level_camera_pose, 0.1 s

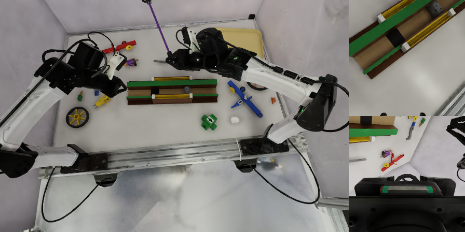R -14 593 444, -78 50 37, -62 -69 -38, 45. L -204 629 356, 42 86 29, 79 -19 -58, 27. Camera 885, -1 93 36, 100 2 0
R497648361422550537438431462045 L449657339542586529579481442027

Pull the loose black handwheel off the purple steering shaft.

R500654358420553527441435453000 L441669339534590525572492431033
